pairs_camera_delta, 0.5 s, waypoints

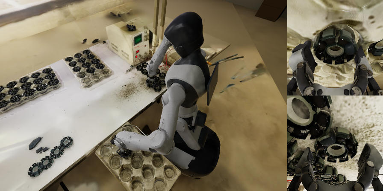R 84 -121 1574, 0 62 79, -95 23 -18, 103. L -137 443 1138, 0 62 79, 66 -59 47, 85. Camera 1182, 0 -62 -79

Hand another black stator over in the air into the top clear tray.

R: position x=+0 y=+4 z=+4 rotation rx=-0.1 ry=+0.0 rz=-0.1 grip=-53 | L: position x=-1 y=+3 z=+3 rotation rx=-0.2 ry=+0.0 rz=+0.1 grip=+14
